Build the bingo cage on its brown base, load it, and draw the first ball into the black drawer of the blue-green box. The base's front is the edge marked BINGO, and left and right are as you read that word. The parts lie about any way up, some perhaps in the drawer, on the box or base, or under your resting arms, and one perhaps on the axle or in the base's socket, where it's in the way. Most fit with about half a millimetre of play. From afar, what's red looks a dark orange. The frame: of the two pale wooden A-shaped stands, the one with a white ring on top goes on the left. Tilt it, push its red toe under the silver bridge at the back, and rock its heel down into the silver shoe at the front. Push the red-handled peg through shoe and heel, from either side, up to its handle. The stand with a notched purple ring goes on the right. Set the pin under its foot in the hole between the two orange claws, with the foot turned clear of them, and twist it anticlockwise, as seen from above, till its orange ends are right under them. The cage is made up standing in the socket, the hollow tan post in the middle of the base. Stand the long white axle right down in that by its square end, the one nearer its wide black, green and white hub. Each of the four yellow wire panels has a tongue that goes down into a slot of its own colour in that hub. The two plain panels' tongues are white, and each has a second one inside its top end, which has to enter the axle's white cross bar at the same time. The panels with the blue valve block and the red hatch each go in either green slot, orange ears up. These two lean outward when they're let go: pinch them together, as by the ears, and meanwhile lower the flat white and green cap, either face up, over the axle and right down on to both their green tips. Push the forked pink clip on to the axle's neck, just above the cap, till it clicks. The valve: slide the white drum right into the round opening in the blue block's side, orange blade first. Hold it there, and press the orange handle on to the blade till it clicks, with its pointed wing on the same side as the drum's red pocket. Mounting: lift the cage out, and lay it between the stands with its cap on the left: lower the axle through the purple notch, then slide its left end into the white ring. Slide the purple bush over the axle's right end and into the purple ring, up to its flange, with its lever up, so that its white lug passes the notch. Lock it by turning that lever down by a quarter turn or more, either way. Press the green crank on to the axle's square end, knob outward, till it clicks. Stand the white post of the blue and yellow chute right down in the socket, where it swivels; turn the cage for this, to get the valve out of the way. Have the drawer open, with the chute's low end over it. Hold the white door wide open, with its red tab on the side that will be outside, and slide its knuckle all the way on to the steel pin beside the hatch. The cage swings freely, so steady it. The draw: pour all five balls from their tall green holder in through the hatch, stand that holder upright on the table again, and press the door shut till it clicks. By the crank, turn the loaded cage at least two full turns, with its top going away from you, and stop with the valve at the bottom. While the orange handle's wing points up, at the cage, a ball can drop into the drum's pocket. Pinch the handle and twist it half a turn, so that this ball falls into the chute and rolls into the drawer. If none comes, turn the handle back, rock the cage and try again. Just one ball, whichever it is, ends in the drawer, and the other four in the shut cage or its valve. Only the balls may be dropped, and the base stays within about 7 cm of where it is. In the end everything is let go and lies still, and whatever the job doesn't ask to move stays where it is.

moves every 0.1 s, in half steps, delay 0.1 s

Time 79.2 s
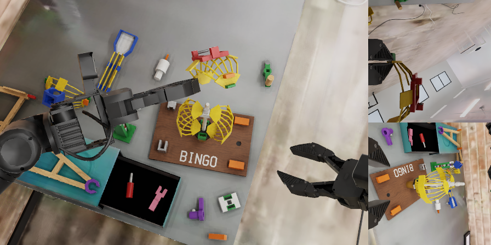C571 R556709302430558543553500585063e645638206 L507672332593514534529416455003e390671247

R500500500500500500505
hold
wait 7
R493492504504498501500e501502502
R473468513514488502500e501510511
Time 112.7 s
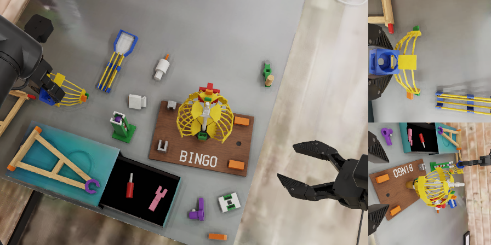C571 R556709302430557543553500585072e644650201 L413735353499600500589501455040e419642279

hold
L501498496499500498490e496498499
L508488488498500491490e484492491
L517476476498502483490e465482478
L531462463498504477490e449472465
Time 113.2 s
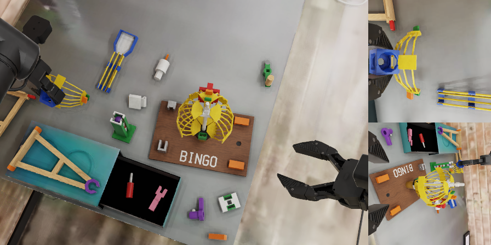C571 R556709302430557543553500585072e644650201 L414733351504600499589496455040e416641278

L544448452498506470490e440468454
L556436441497508464490e434468445
L562424432498510460490e429472433
L569416423501512459490e429478425
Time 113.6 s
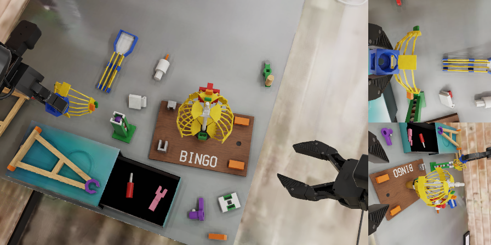C571 R556709302430557543553500585072e644650201 L424723339527596496584475452040e404635268

L575410417503514459490e432486421
L574410412504518462490e441494422
L571412414506520464490e450500426
L564422418504518470490e460506433
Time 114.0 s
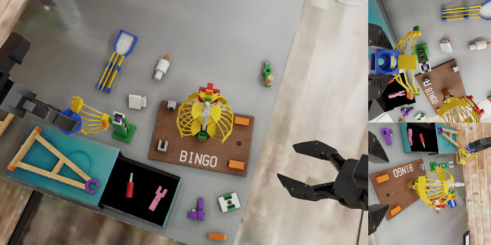C571 R556709302430557543553500585072e644650201 L438705322553585493568453444040e391633252

L553434427504516476490e470510444
L540450445505512481490e477510456
L524470467503508488490e487506473
L510488486e494502490
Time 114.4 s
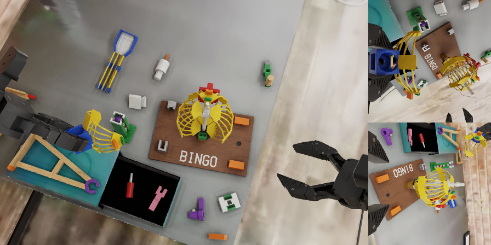C571 R556709302430557543553500585072e644650201 L448693309565575489554445436040e385635242

L503498497
hold
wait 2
L503502497e499502498
L515510490499504496490e498506499
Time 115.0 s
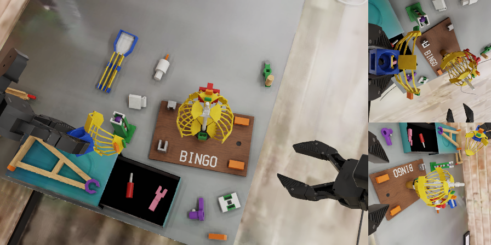C571 R556709302430557543553500585072e644650201 L448693308566575489552444435040e384635241

L534520482499508489490e498512501
L551528473496510484490e498516501
L562536463493512479490e497520503
L575538454493512473490e498526501
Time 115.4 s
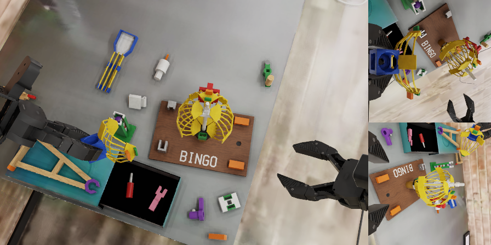C571 R556709302430557543553500585072e644650201 L457696304571568484543439433040e384638241

L585536447492510469490e496530499
L591530442489506464490e496532499
L593520440488502459490e496534499
L593512442486496459490e497536495
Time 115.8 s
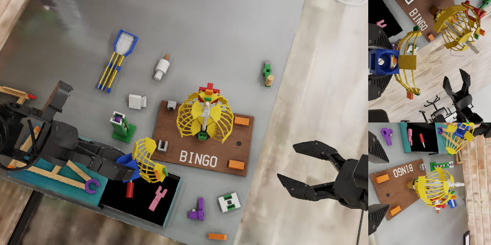C571 R556709302430557543553500585072e644650201 L475701294585547477522428434040e384643242

L589502448483490458490e497536495
L580494458481484455490e498536493
L566490470479476457490e497536489
L552490483473470462490e496536484
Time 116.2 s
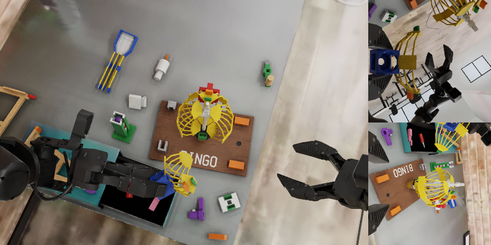C571 R556709302430557543553500585072e644650201 L493699286597515483503418444040e383651240

L538494498472466467490e496534484
L524504511471462471490e497532482
L509516519469458477490e497528482
L494530521467458483490e497524481
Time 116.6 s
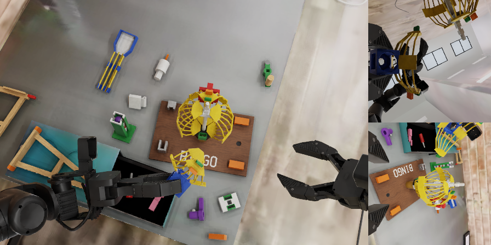C571 R556709302430557543553500585072e644650201 L500697289599490510495409460040e382657237

L484540521466460487490e497522481
L476548518469462493490e497520481
L473552513471466498490e497514482
L473552507473470499490e498512485
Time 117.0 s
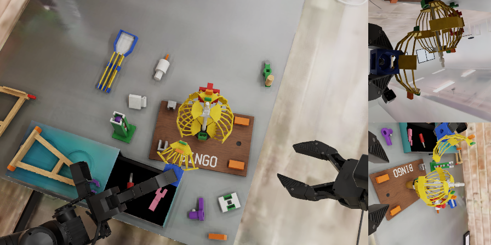C571 R556709302430557543553500585072e644650201 L496705294591488541497402479040e382661233

L475548501477476500490e499510487
L480538499483484502490e499506489
L488522499489492501490e500504494
L497508497e501502498
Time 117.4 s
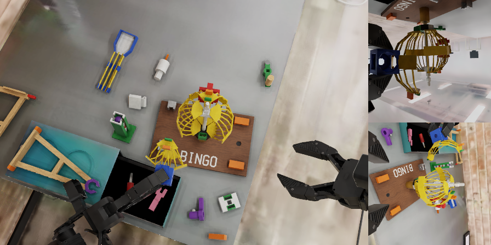C571 R556709302430557543553500585072e644650201 L491713296583495555499400492040e382663231

hold
hold
hold
hold
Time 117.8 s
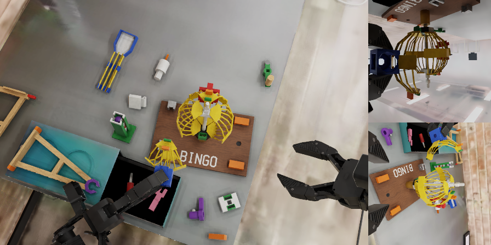C571 R556709302430557543553500585072e644650201 L491714295583496556499400494040e382664232

L509502511e506506516
L539502533502498501490e521520551
L574498556e540534588
L598494560500498500490e556542598
L594490549498496499490e559540587
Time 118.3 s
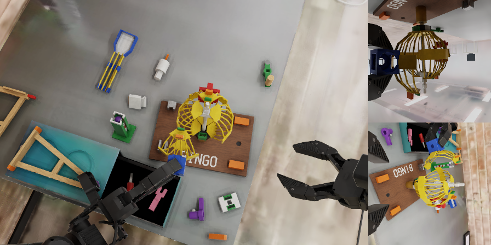C571 R556709302430557543553500585072e644650201 L500715304582497557500400494040e387667242

L569490527e544528558
L530494510e521512522
L505500504
hold
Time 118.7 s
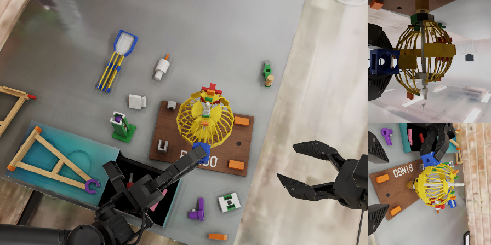C571 R556709302430557543553500585072e644650201 L512713309581497558500400495040e394672253

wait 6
L498500499501504498490
L494500500501508498490
L491500504500508500490
L491500504500508500490
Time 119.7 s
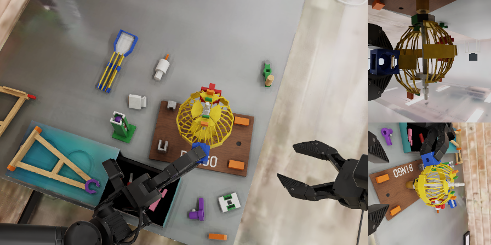C571 R556709302430557543553500585072e644650201 L511714309583496555499400495040e394671252

L494500500500506500490
L495500503
hold
hold
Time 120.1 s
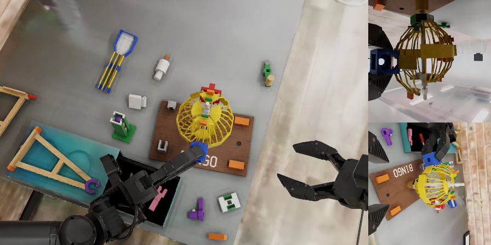C571 R556709302430557543553500585072e644650201 L510713309585496552498400495040e392669252

hold
L500504500
L501506498
L501504498
L501506498
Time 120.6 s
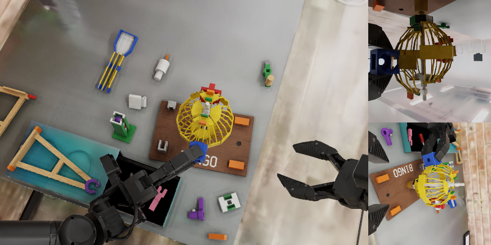C571 R556709302430557543553500585072e644650201 L510714309585496553499400495040e393669252

L502508501
L502506499
L501506498
L501506498
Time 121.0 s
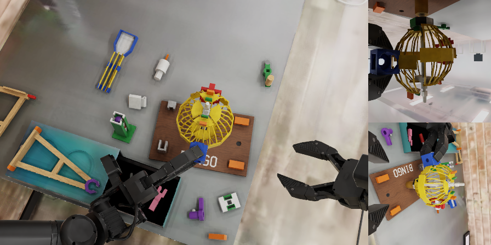C571 R556709302430557543553500585072e644650201 L510715309585496552499400495040e393670252

L500506500
L500504500
hold
hold
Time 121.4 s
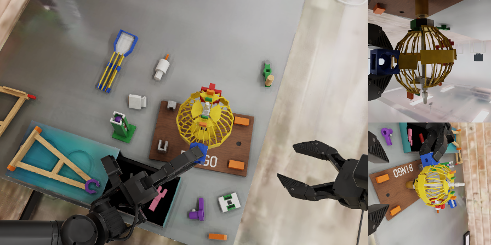C571 R556709302430557543553500585072e644650201 L510716309585496552499400495040e393670252

hold
L500504500
L500506500502500499490
L500508500
L500510500
L500510500
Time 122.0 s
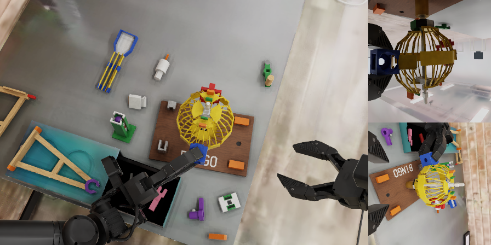C571 R556709302430557543553500585072e644650201 L510717309585494552497400494040e394671253

L500510500
L500508500
L500508500502500499490
L500508500
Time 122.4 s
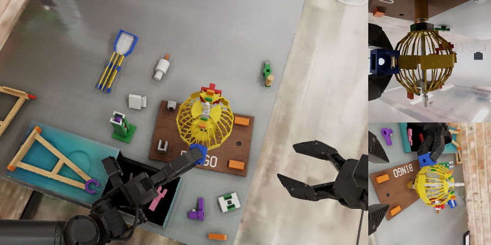C571 R556709302430557543553500585072e644650201 L510718309585495552498400494040e394672253

L500508500
L500506500
L500504500
L500504500
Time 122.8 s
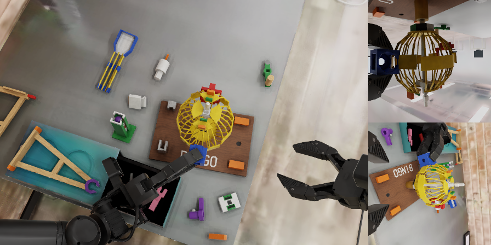C571 R556709302430557543553500585072e644650201 L510719309585493552497400492040e395673254

L500504500
L500504500
L500504500
L500504500
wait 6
L500502500
hold
L500502500499500502523
L500502500499500502523
L500500500500500500520
L500496500501500498509
L500496500
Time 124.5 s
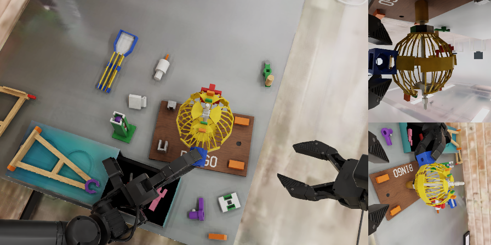C571 R556709302430557543553500585072e644650201 L510720309585495552498400493060e395673254

L500496500
L500496500
L500496500
hold
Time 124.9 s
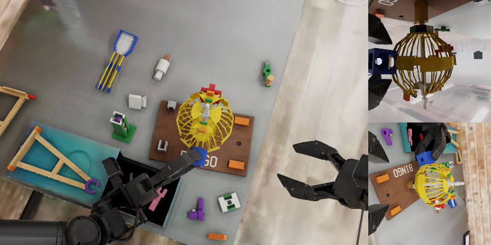C571 R556709302430557543553500585072e644650201 L510719309585494552498400493061e395672253

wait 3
L481502493e489494487
L439506473502500501500e465482455
L394512448e440466417
L377516427e436458393
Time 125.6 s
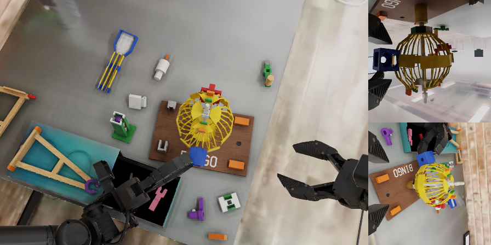C571 R556709302430557543553500585072e644650201 L502719305585493552497400491061e390670247

L392510425e450460395
L432506446e470472428
L473500478e490488470
L495498495
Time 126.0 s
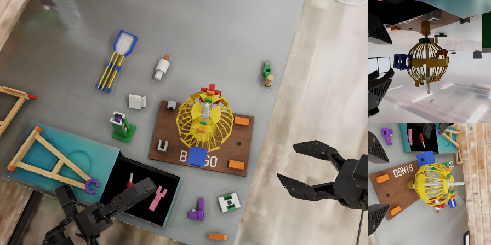C571 R556709302430557543553500585072e644650201 L484721292585494552498400492061e382664230

hold
hold
hold
L504494499e499498498
L513478497506506502500e498494493
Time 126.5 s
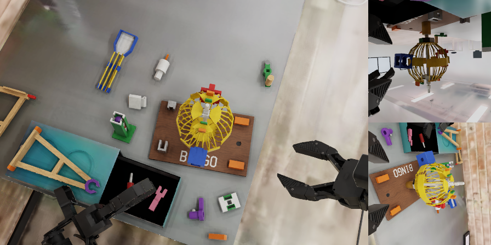C571 R556709302430557543553500585072e644650201 L484721292585494552498400492061e381663230

L523458492515514504500e495490488
L532442490523520508500e494486484
L535436485529524514500e492484477
L537434479538526521500e491482473
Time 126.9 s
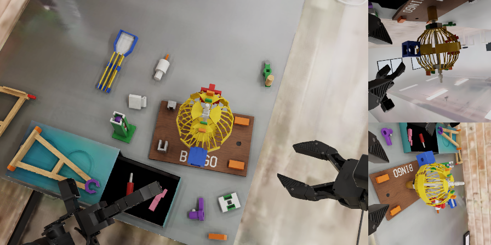C571 R556709302430557543553500585072e644650201 L488714290590493543500401483061e380662228

L532444475542526528500e492480469
L521458475546524535500e493478465
L507478483550522545500e492478462
L493496496552516552500e494478461
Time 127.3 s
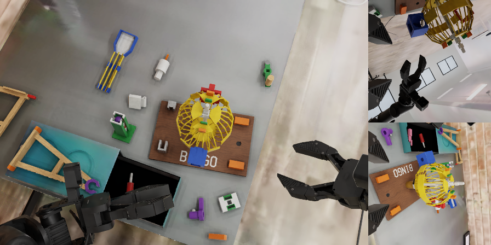C571 R556709302430557543553500585072e644650201 L495704283597506521517415450061e379657220

L475508516555510557500e497480460
L458516534554504558500e497482460
L440516552553498556500e498484462
L432510560548494553500e499486465
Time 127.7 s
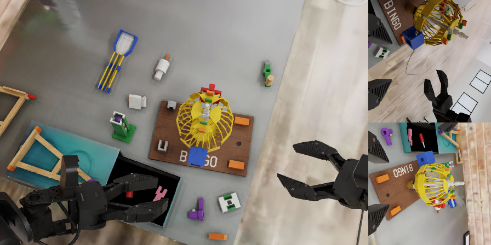C571 R556709302430557543553500585072e644650201 L488708286589539524541453422061e378653212

L429502563543492549500e500488469
L434492561536492541500e501492473
L446488547528492528500e501494480
L467490530517494515500e502496486
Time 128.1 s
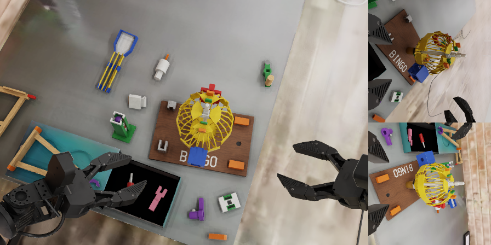C571 R556709302430557543553500585072e644650201 L474709298571556542554493416061e378651206

L487496511507496506500e500498494
L497498503
hold
hold
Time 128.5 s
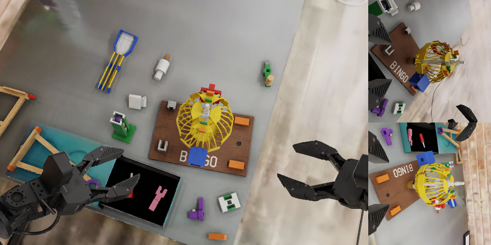C571 R556709302430557543553500585072e644650201 L471709300568557546556500417061e378651205

hold
R496498501502498499500e501500504
R484498504505490495500e503498518
R467496506512478493500e506496539
R451494505517466490500e507496558
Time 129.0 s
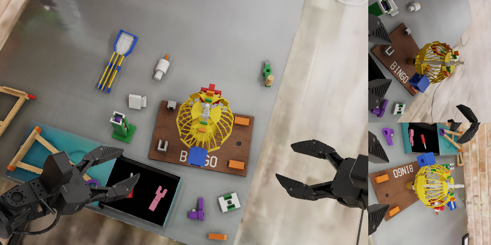C571 R554708303429557541548496588072e645650204 L471709301568557546556500417061e378651205

R437500497520456487500e504494576
R424502491523448484500e500492591
R415510479526438480500e494490604
R412520466529430479500e484488612
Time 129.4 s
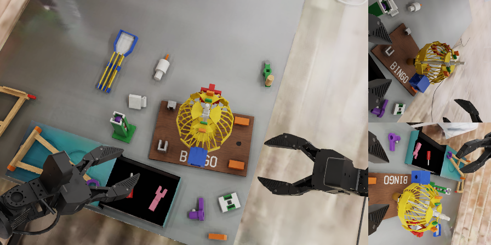C571 R541708302424560526515478596072e645648220 L471709301568557546556500417061e378651205

R416534452528424474500e474488617
R429548441529418469500e462484622
R444554439532416467500e453480620
R463564440530416465500e442482615
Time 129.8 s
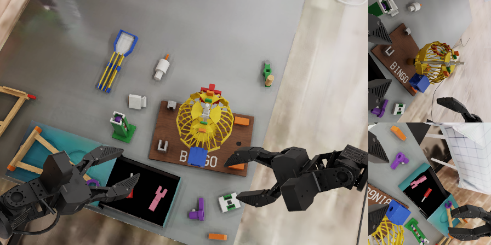C571 R525716291431572498456461581072e639646243 L471709301568557546556500417061e378651205

R482572445531416461500e433482608
R498572460534418460500e425482600
R513570477531422461500e422484588
R521562493531428463500e421486576
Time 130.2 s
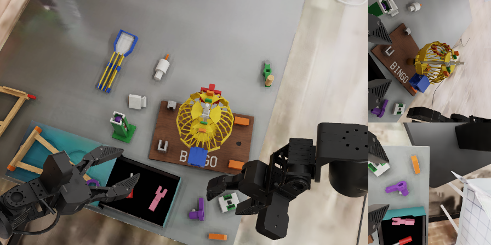C571 R523731281462591484410467529072e626642264 L471709301568557546556500417061e378651205

R525552509530438465500e425486562
R522542517527446468500e432488550
R517530521524456473500e442490538
R511520520517468482500e458492526
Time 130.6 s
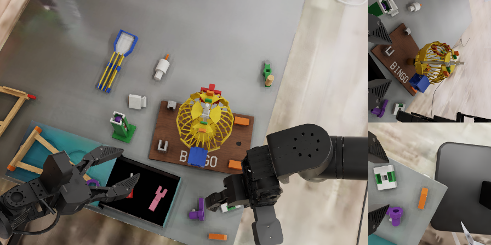C571 R528742283491599494402490482072e612640276 L471709301568557546556500417061e378651205

R507510512509482490500e475494514
R504504507504494495500e490496506
hold
hold
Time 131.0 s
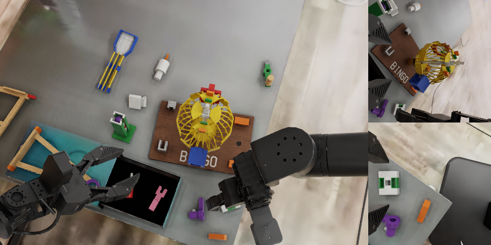C571 R529744285498600499404497471072e607639279 L471709301568557546556500417061e378651205

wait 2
R501506502
R499512502
R499514502501500498500
R499516498
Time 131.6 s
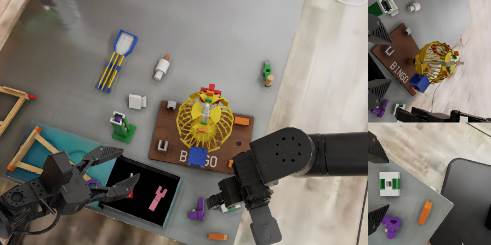C571 R530745286498600500404498471072e606640280 L471709301568557546556500417061e378651205

R501514498
R501514498
R499512498
R499512498
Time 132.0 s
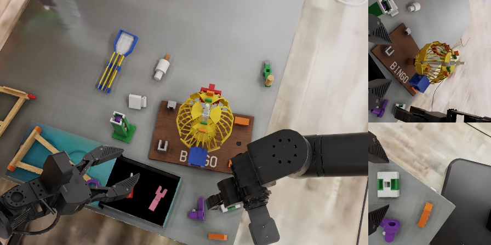C571 R530747286499600500404499471072e605641280 L471709301568557546556500417061e378651205

R499512498
R499510498
R499508496
R499506498
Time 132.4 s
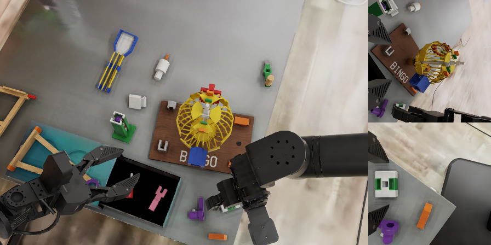C571 R530749286499600500404499471072e605642281 L471709301568557546556500417061e378651205

R499508498
R499508498
R499508498
R499506498
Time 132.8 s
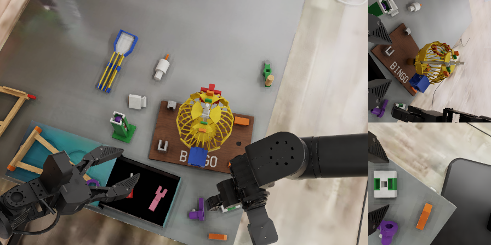C571 R530750286499600500404499471072e604642281 L471709301568557546556500417061e378651205

R499506498
R499506498
R501508498
R501508498
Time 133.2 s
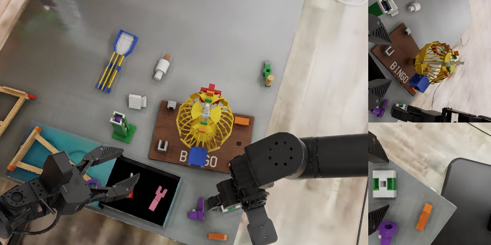C571 R530751286499600500404499471072e604643281 L471709301568557546556500417061e378651205

R499508498
R499506498
R499506498
R499506498
